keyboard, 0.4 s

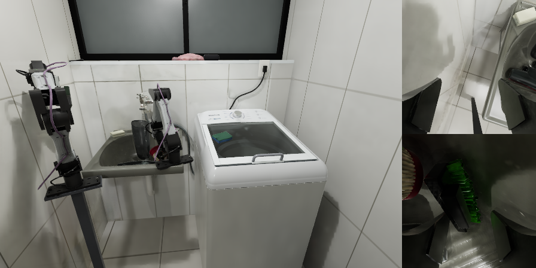R -218 631 1096, 34 94 -8, 94 -34 -7, 62. L -713 243 937, -34 57 75, 91 0 41, 87. Camera 535, 0 38 93, 100 0 0

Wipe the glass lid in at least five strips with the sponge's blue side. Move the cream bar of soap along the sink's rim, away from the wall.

R> a6 r52 s3 i5 e3 l1 L> d9 f22 w37 k1 e7 j1
